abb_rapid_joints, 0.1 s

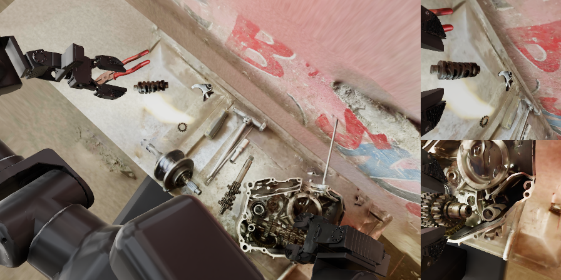R joints -19 -72 46 -154 -165 -63 -83, 198 -217 167, -20 15 -97, -97 -17 18, 47. L joints 44 103 -30 -85 69 -47 -25, 302 446 102, 48 -57 -66, -77 -64 -1, 54. Camera 179 36 1007, 13 9 -99, 56 -83 0
T_ROB_R: MoveAbsJ [-19.4,-72.2,46.1,-153.9,-164.5,-63.1,-83.2], vmax, fine, tool0;
T_ROB_R: g_MoveTo 46.6;
T_ROB_L: MoveAbsJ [43.6,103.5,-30.5,-85.3,68.6,-46.5,-24.8], vmax, fine, tool0;
T_ROB_L: g_MoveTo 53.7;

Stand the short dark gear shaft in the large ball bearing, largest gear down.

T_ROB_R: MoveAbsJ [-19.4,-72.4,45.7,-154.1,-164.7,-62.8,-83.1], vmax, fine, tool0;
T_ROB_R: g_MoveTo 0.0;
T_ROB_L: g_MoveTo 54.4;
